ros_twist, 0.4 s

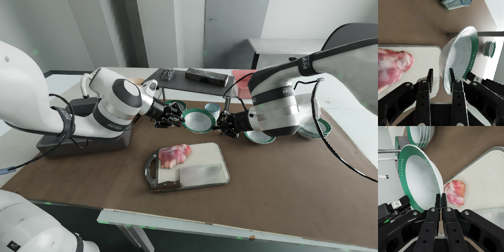R 447 -34 176, 35 74 -58, -25 -52 -82, 5. L 449 114 192, 33 -63 -71, 24 -67 71, 30. Camera -73 3 623, 75 11 -65, 12 -99 -2

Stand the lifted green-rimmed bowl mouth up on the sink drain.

right_twist: {linear: {x: -0.001, y: 0.002, z: 0.001}, angular: {x: 0.00, y: 0.01, z: 0.00}}
right_gripper: {position: 0.000}
left_twist: {linear: {x: 0.001, y: 0.001, z: 0.002}, angular: {x: -0.01, y: 0.00, z: 0.00}}
left_gripper: {position: 0.000}
